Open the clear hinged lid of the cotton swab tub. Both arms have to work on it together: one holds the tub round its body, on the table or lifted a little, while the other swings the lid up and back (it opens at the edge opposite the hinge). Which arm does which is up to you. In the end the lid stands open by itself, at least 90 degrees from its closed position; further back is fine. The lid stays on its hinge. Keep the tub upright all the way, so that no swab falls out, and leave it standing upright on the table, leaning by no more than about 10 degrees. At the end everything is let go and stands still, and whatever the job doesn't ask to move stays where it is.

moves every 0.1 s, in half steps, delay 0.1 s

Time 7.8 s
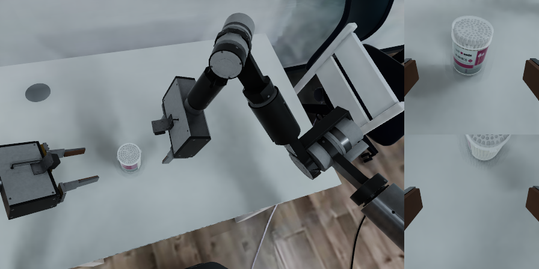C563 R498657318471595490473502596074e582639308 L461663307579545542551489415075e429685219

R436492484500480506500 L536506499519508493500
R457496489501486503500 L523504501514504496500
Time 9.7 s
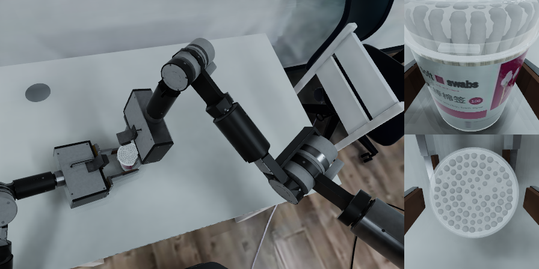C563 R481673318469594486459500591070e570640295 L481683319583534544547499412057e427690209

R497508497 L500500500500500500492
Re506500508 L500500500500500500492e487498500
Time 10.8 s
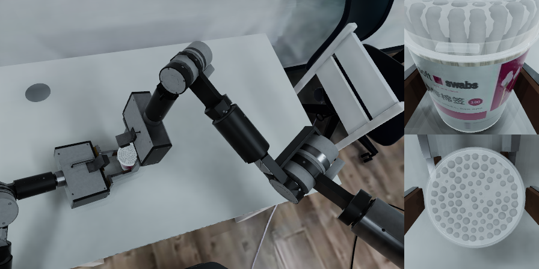C563 R480674317469594486459500591070e571641295 L481683319583534544547499412053e426690209

R498500499501500503483
R500496500501500504494
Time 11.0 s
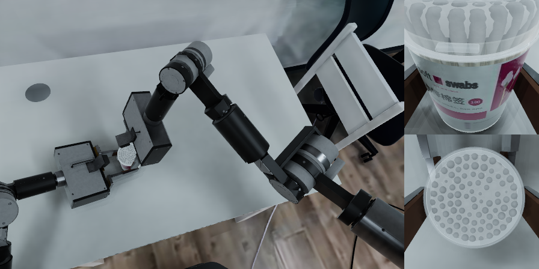C563 R480674317469594486459500591059e571641295 L481683319583534544547499412053e426690209

R500494500499500504500
R500488500495500509500
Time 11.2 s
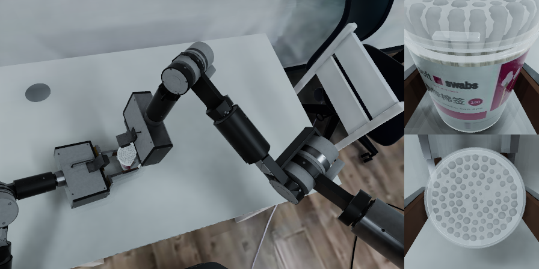C563 R480674317468594486459499591057e572642295 L481683319583534544547499412053e426690209

R502482501494500513500
R507480504493500515506
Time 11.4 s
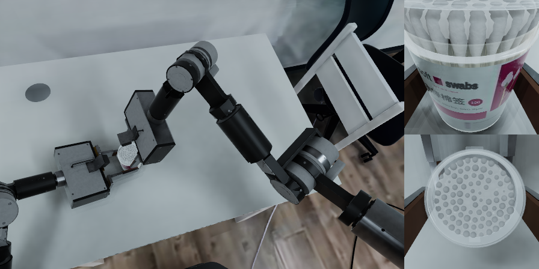C563 R480672317464592484459500591057e573643296 L481683319583534544547499412053e426690209

R509480505493500517500
R513482506495500517500
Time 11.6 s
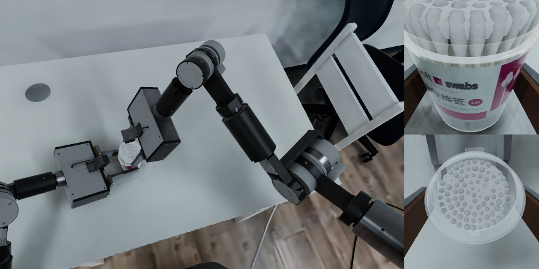C563 R481670318459589482459500591057e575645296 L481683319583534544547499412053e426690209

R517484507495502517500e534530511
R518490508493500517500e538530512
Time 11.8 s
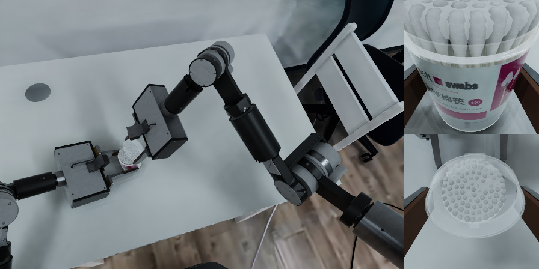C563 R482668318453586480459499591057e578648296 L481683319583534544547499412053e426690209

R522492511493500517500
R522496511493500517500
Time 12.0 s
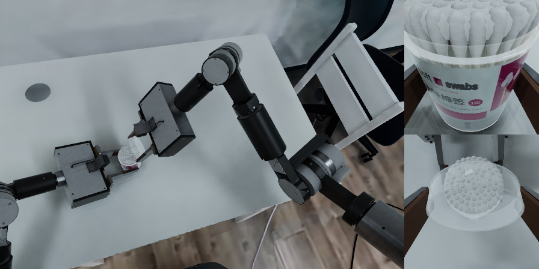C563 R484666319448582477459499591057e582652298 L481683319583534544547499411053e426690209

R522500509493500517500
R522504509495500515500
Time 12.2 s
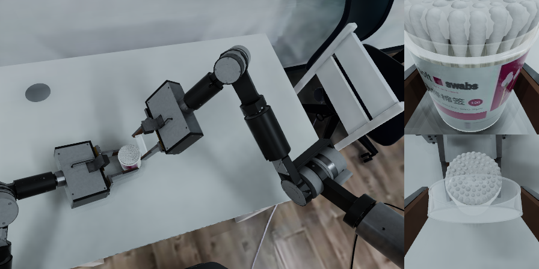C563 R487666320442578475459500591057e585655297 L481683319583534544547499412053e426690209

R518506508496500513500
R513506506497500510500e530520505
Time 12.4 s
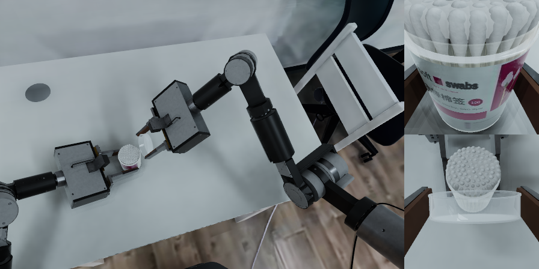C563 R489666321438574473459499591057e588658297 L481683319583534544547499411053e426690209

R509506505498500506500e526512510
R506504502
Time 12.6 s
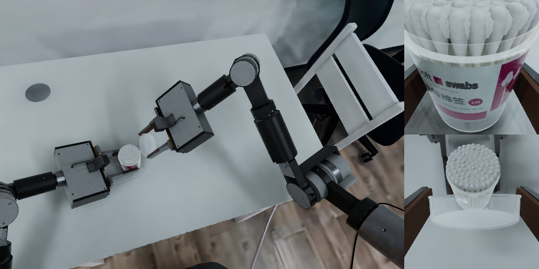C563 R490667322436571472459499591057e590660297 L481683319583534544547499412053e426690209

hold
hold
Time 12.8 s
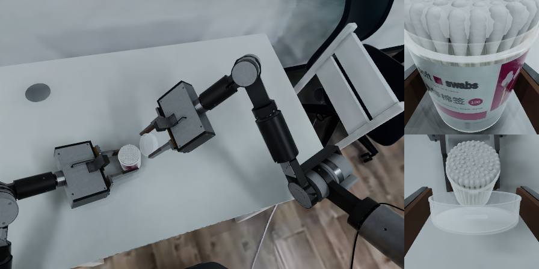C563 R490667322435571472460499591057e591661297 L481683319583534544547499412053e426690209

hold
R500500500500500500517
